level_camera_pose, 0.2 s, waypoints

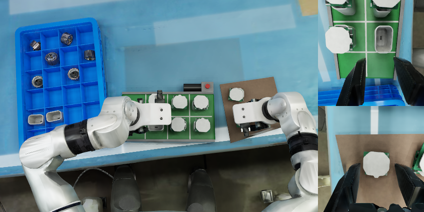R 213 838 127, -34 94 -4, -12 0 99, 48. L -59 757 109, 23 97 1, 1 1 -100, 37. Camera 859, -3 98 19, 100 3 0
R553710282466594496488500599048 L485689277523597501501501400037

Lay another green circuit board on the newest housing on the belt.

R553710282466594496488500599026 L473688278523597501505499400037
